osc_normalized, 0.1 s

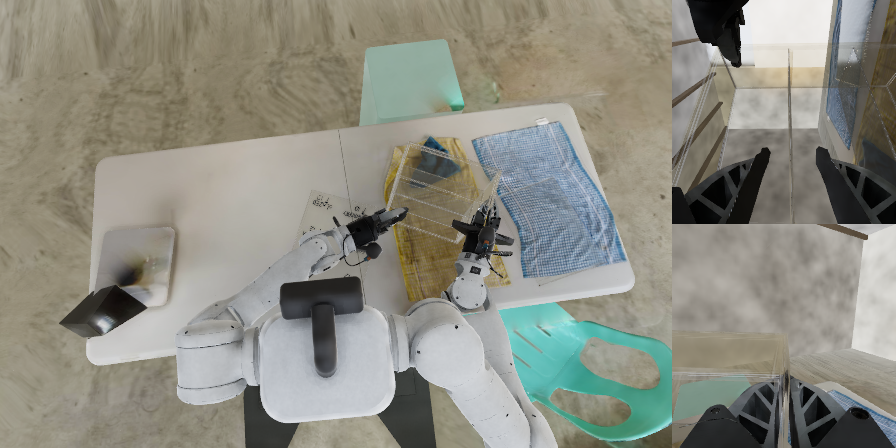R 336 -437 307, 90 -43 3, -43 -90 2, 3. L 349 -229 218, 36 -93 0, 0 0 -100, 41. Camera -31 -19 1291, 32 -2 -95, -9 -100 -1

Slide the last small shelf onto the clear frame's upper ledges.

[0.000, 0.000, 0.000, 0.000, 0.000, 0.000, 1.00, -0.004, 0.014, 0.001, 0.000, 0.000, 0.000, 0.00]
